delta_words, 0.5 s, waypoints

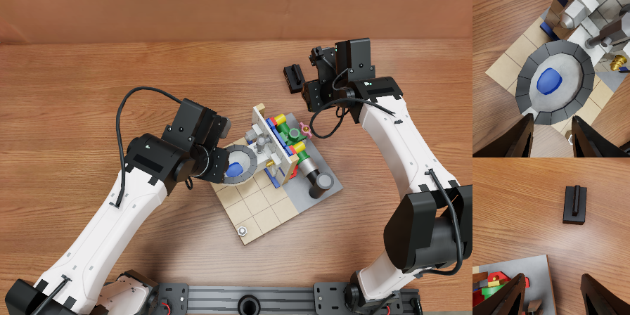R 187 708 441, -23 82 53, 94 5 33, 49. L -38 681 246, 36 89 27, 90 -26 -34, 32. Camera 888, 0 93 36, 100 0 0

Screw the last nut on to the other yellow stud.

R left 4 down 74 away 115 tipnear 4 cw 5 tipright 4 close 1 L left 9 down 15 near 35 tipnear 20 ccw 22 tipright 7 open 5
